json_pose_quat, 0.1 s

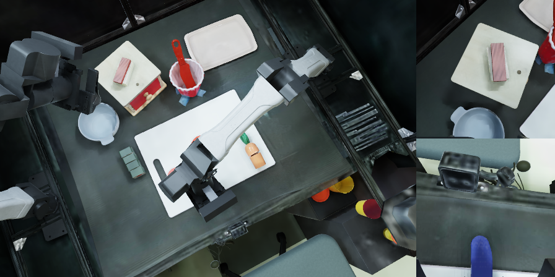R -190 35 25, -59 4 -80, -7 99 11, 40. L 157 185 211, 37 -41 -83, -75 -67 0, 74. Camera -194 26 852, 18 -10 -98, -47 -88 0
{"right": {"position": [-0.190, 0.035, 0.025], "rotation": [0.310, 0.051, -0.948, -0.040], "gripper": 0.040}, "left": {"position": [0.157, 0.185, 0.211], "rotation": [0.117, 0.873, -0.392, 0.265], "gripper": 0.074}}

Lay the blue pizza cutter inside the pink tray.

{"right": {"rotation": [0.310, 0.050, -0.949, -0.040], "gripper": 0.038}, "left": {"rotation": [0.118, 0.874, -0.391, 0.264]}}
